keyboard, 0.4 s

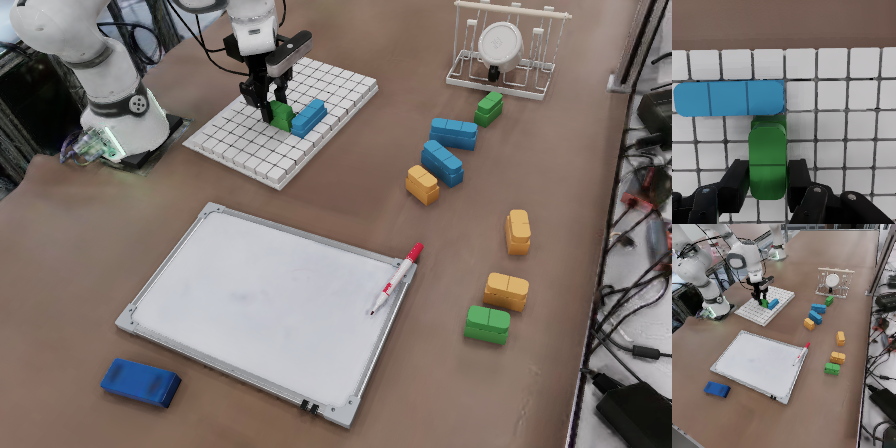R -209 672 891, -2 100 1, -58 0 -81, 30. Camera 740, -8 77 63, 99 11 0

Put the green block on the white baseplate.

> f1 x30
